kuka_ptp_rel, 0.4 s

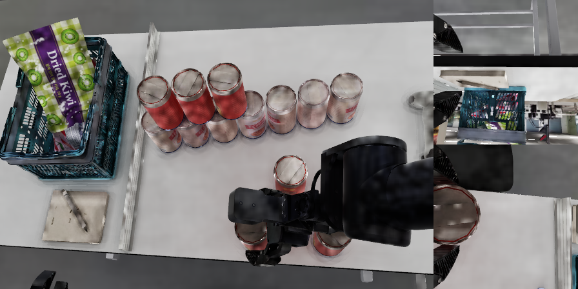R joints 85 -133 -29 -110 -52 2 3, 285 -141 73, 3 53 -85, 100 -5 0, 79. L joints 43 35 -29 -94 126 -24 -44, 183 289 32, 95 -4 -31, 31 -2 95, 54. Camera 145 -206 866, 38 16 -91, 3 -99 -16

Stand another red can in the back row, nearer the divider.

R: PTP_REL {A1 -7.17, A2 3.70, A3 2.05, A4 -6.24, A5 -0.17, A6 2.93, A7 1.88}
R: GRIP(80.0)
L: GRIP(54.8)
